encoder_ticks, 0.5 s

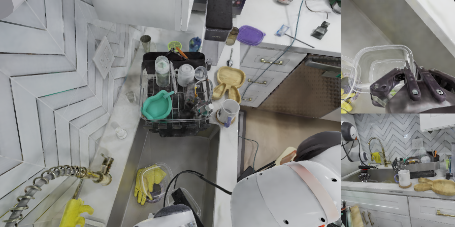R joints 30 29 29 -108 -12 103 -19, 261 409 -56, -29 -42 -86, -96 14 26, 13. Camera 379 423 765, 35 -29 -89, -65 -76 0
2395,2377,2381,824,1909,3216,1834,13

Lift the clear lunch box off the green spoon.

2449,2429,2292,849,1775,3157,1967,0
